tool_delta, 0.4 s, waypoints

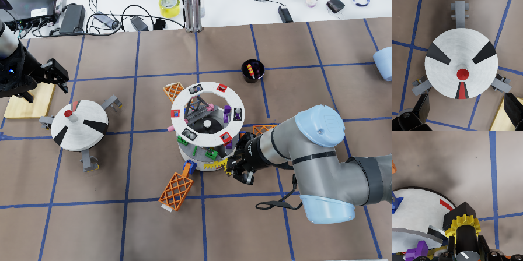R 71 677 209, -43 90 7, -15 0 -99, 31. L -412 552 366, 0 100 -1, -95 -1 -31, 88. Camera 803, -4 91 42, 100 4 0

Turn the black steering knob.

R499501486500500500511 L500500500
